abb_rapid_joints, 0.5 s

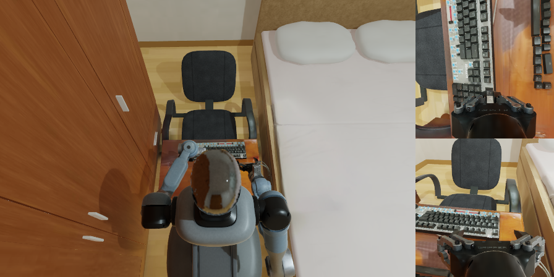R joints -89 80 30 116 6 -31 -5, 410 -205 140, 79 13 -60, 15 -99 -2, 104. L joints 46 -77 -3 -96 81 26 85, 452 133 88, 27 3 -96, -96 4 -27, 14. Camera -166 15 1526, 46 1 -89, -1 -100 -1
T_ROB_R: MoveAbsJ [-88.7,80.3,30.2,115.8,6.3,-30.7,-4.7], vmax, fine, tool0;
T_ROB_R: g_MoveTo 103.6;
T_ROB_L: MoveAbsJ [46.2,-76.6,-3.4,-96.4,80.7,25.9,85.5], vmax, fine, tool0;
T_ROB_L: g_MoveTo 14.1;

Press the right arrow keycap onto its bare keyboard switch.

T_ROB_L: MoveAbsJ [33.9,-79.2,-0.8,-80.6,75.7,26.0,85.6], vmax, fine, tool0;
T_ROB_L: g_MoveTo 9.4;
